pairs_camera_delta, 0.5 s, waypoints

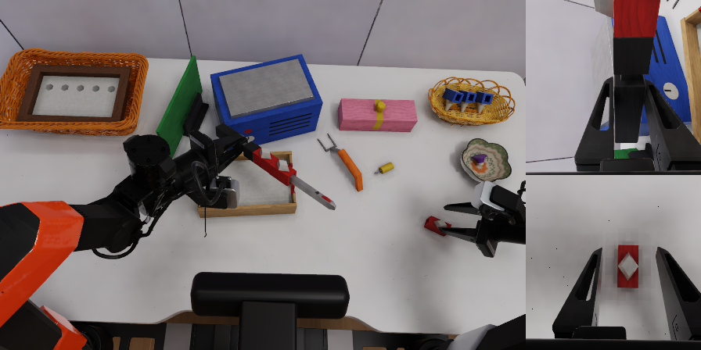R 344 82 722, -66 -1 75, 44 -82 37, 41. L -42 -55 685, 73 -45 51, 0 75 67, 22. Camera 744, 2 -41 -91

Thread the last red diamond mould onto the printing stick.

R: position x=+6 y=+3 z=+6 rotation rx=-0.3 ry=-0.1 rz=+0.5 grip=+1 | L: position x=+0 y=+0 z=-1 rotation rx=+0.0 ry=-0.1 rz=+0.0 grip=-22
